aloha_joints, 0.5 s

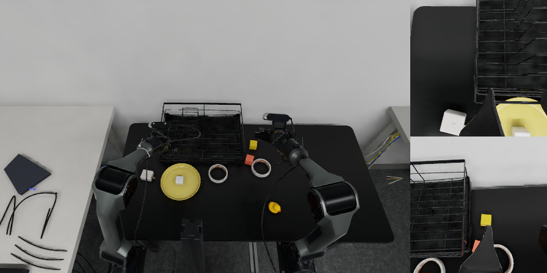R joints 13 95 -61 -33 18 45, 442 -246 250, 71 -1 -70, -6 -100 -5, 56. L joints -18 109 -70 19 28 -35, 446 185 163, 49 -1 -87, -3 -100 0, 55. Camera -149 21 1090, 57 0 -82, -2 -100 -1
[-0.314, 1.911, -1.229, 0.338, 0.491, -0.613, 0.55, 0.220, 1.653, -1.065, -0.576, 0.323, 0.780, 0.57]

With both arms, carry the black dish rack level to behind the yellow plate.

[-0.225, 2.007, -1.333, 0.376, 0.372, -0.572, 0.56, 0.286, 1.915, -1.332, -0.583, 0.407, 0.806, 0.56]
